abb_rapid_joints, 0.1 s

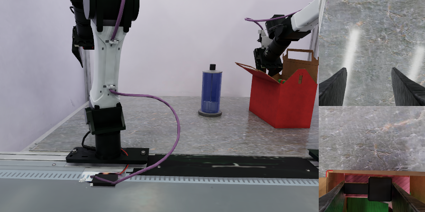R joints 10 99 73 -11 7 3, 473 -239 157, 79 3 -61, 5 -100 2, 44. L joints 28 67 70 -54 9 11, 259 424 228, 62 17 -77, 25 -97 -1, 44. Camera -551 157 300, 96 4 -26, 4 -100 0
T_ROB_R: MoveAbsJ [9.7,99.0,72.5,-11.4,6.7,3.1], vmax, fine, tool0;
T_ROB_R: g_MoveTo 43.7;
T_ROB_L: MoveAbsJ [28.4,66.6,69.6,-53.8,8.6,10.8], vmax, fine, tool0;
T_ROB_L: g_MoveTo 43.6;

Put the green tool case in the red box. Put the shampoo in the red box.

T_ROB_R: MoveAbsJ [10.1,98.2,72.5,-11.5,6.9,3.5], vmax, fine, tool0;
T_ROB_R: g_MoveTo 0.0;
T_ROB_L: g_MoveTo 44.4;
